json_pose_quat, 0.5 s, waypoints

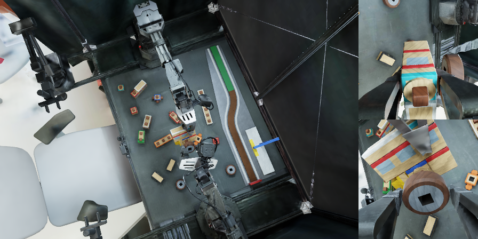R -26 -127 286, 2 76 -65, 86 -34 -37, 51. L -3 -59 279, 2 -64 -77, -1 -77 64, 31. Camera -107 -197 1349, 8 18 -98, 93 -37 1
{"right": {"position": [-0.026, -0.127, 0.286], "rotation": [0.358, -0.789, -0.450, -0.217], "gripper": 0.051}, "left": {"position": [-0.003, -0.059, 0.279], "rotation": [0.341, 0.940, -0.003, 0.009], "gripper": 0.031}}

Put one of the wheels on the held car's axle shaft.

{"right": {"position": [-0.026, -0.118, 0.283], "rotation": [0.355, -0.775, -0.470, -0.229], "gripper": 0.010}, "left": {"gripper": 0.000}}
